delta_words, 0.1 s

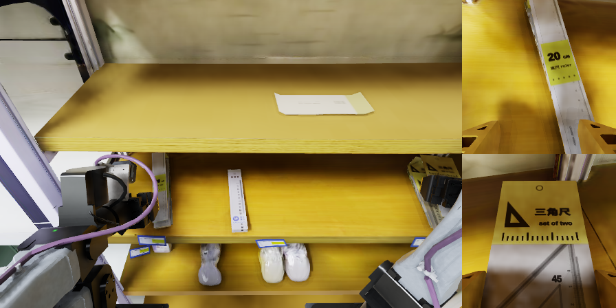R 497 468 424, 19 52 83, 98 -1 -22, 74. L -212 472 389, 10 57 81, 99 -13 -3, 53. Camera 526, -1 65 76, 100 1 0

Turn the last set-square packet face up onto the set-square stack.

R left 5 down 11 away 1 tipnear 1 ccw 1 tipleft 2 close 10 L right 1 tipaway 0 close 1
